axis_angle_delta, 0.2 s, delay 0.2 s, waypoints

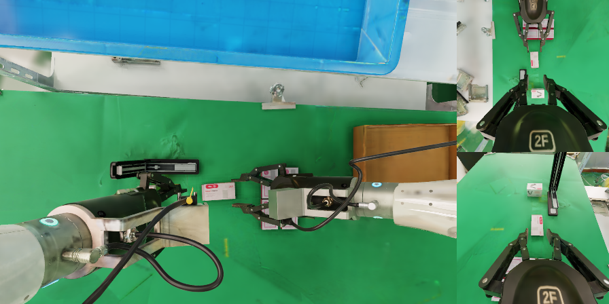R 372 -86 39, -2 76 -65, 100 3 0, 48. L 374 27 153, -3 -37 -93, -100 -1 4, 38. Camera 467 -11 679, -1 -9 -100, -2 -100 9

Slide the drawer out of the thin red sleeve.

right position: 0.0 0.0 0.0; rotation: -0.93 0.28 -0.24 0.7; gripper: 4.8
left position: -0.1 -0.4 -2.2; rotation: -1.00 0.02 0.04 1.3; gripper: 3.8
